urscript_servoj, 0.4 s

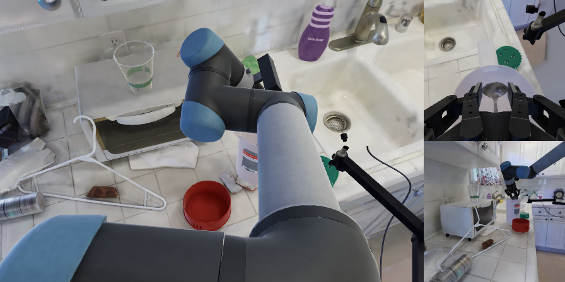R joints -208 -69 97 -128 -125 74, 552 -302 214, -15 -57 -81, -97 26 0, 36. Camera 150 3 812, 54 -20 -81, -34 -94 0
servoj([-3.6287, -1.2074, 1.6978, -2.2275, -2.1844, 1.2913])
rq_move(146)

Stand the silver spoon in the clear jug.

servoj([-3.6317, -1.1947, 1.7106, -2.2482, -2.1767, 1.2882])
rq_move(116)
